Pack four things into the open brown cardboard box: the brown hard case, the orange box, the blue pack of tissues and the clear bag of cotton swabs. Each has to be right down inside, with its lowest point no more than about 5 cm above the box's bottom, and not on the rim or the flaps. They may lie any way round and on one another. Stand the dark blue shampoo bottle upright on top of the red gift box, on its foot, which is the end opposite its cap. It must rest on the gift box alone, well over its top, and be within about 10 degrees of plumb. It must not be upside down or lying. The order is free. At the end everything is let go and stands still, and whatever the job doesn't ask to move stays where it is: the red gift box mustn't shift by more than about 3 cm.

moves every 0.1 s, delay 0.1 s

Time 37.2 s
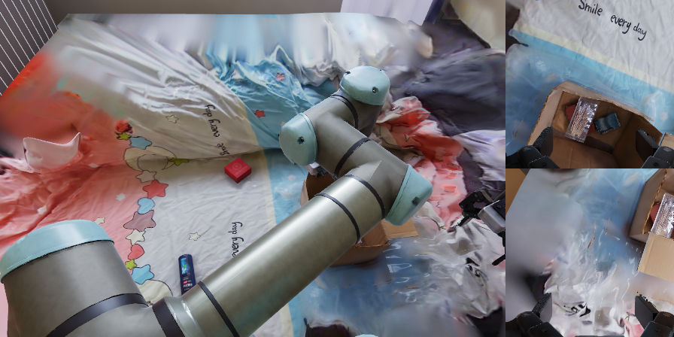C551 R620657325500600500460500592087 L547658360502600504456497590088

hold
L496501502
L484505509500496500500
L465511519500491500500
L444517527501486499500
L425522532502482499500
L408527533502478499500
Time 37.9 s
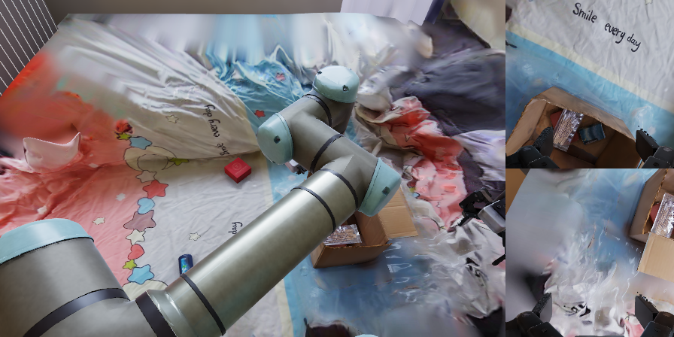C551 R620657325500600500460500592087 L530663368502600505443497582088

L393531531502475499500
L378536523502472498500
L367539513503470498500
L360542500503468498500
L358544486503467499500
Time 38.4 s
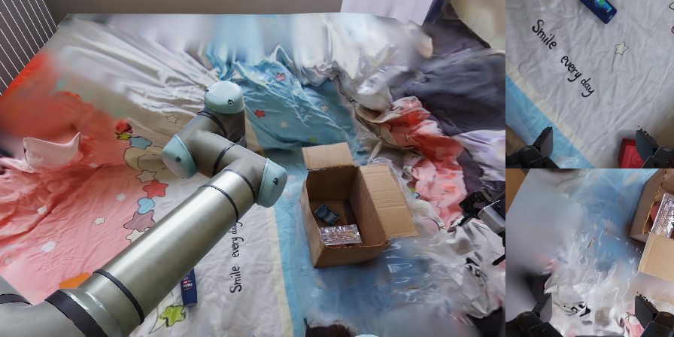C551 R620657325500600500460500592087 L476680378501600509414497550088

L358544470503466499500
L362544455503467499500
L371542443503468498500
L383540433503469498500
L398537427503470499500
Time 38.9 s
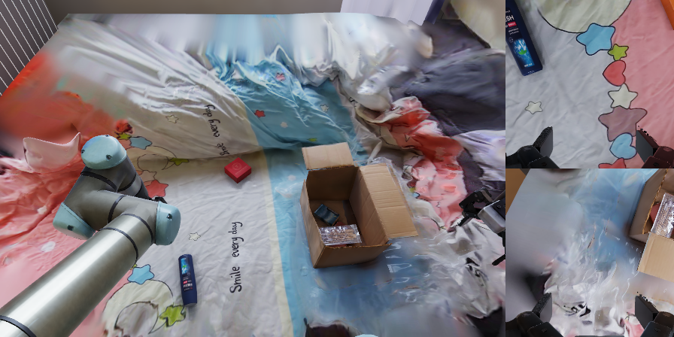C551 R620657325500600500460500592087 L416700359498599513400498501088

L413534423503472499500
L428531425502475500500
L443526431502479499500
L458521442502483500500
L470515455502487500500
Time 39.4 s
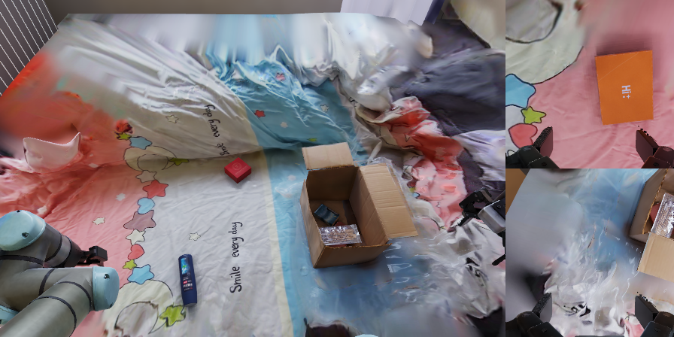C551 R620657325500600500460500592087 L384713328494599515406500465088

L483509472501492500500
L492504487500496500500
L498501497
hold
hold
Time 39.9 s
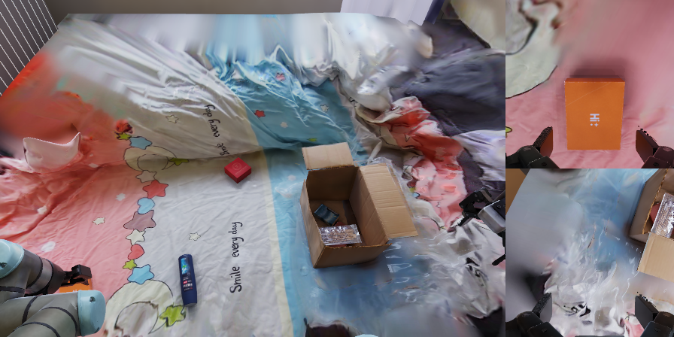C551 R620657325500600500460500592087 L379715321493599516409500458088

hold
L500506500
L500512500
L500511499
L500512499
L500513499
L500518500
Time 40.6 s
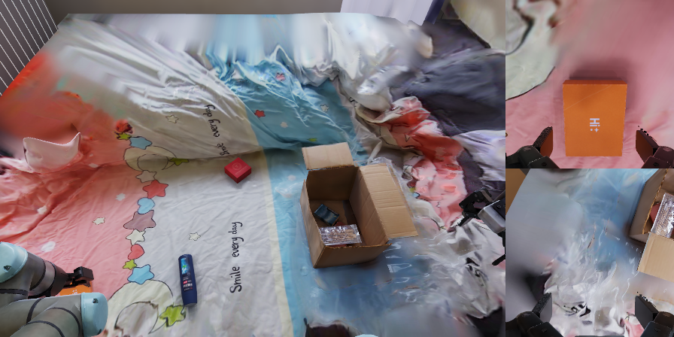C551 R620657325500600500460500592087 L379720321493599516409500458088

L500517499
L500517499
L500517499
L500515500
L500512500
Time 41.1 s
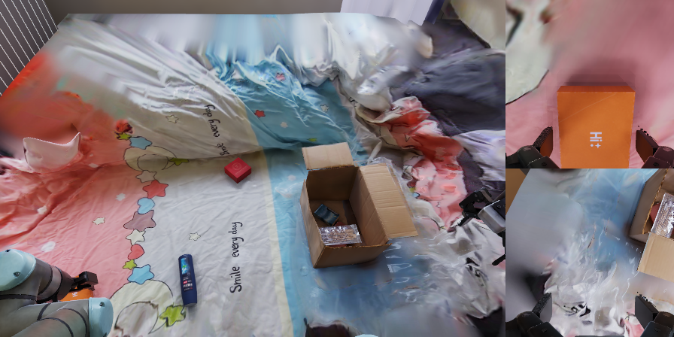C551 R620657325500600500460500592087 L379727321493599516409500458088

L500507499
L500505499
L500502499500500500460
L500502500500500500460
L500501500500500500460
